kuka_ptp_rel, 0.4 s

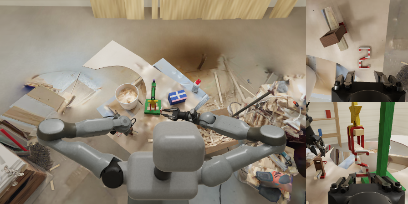R joints 49 22 -112 119 75 12 -15, 424 -24 135, 33 88 -35, 94 -35 0, 30. L joints 115 32 -66 -135 14 36 72, 330 304 60, 22 30 -93, -79 61 1, 47. Camera -119 35 1295, 47 0 -88, 0 -100 -1

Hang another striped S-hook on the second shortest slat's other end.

R: PTP_REL {A1 0.10, A2 0.01, A3 -0.06, A4 0.13, A5 -0.04, A6 -0.04, A7 0.17}
R: GRIP(0.0)
L: PTP_REL {A1 5.31, A2 0.23, A3 1.97, A4 3.16, A5 2.74, A6 0.34, A7 -4.69}
L: GRIP(48.7)
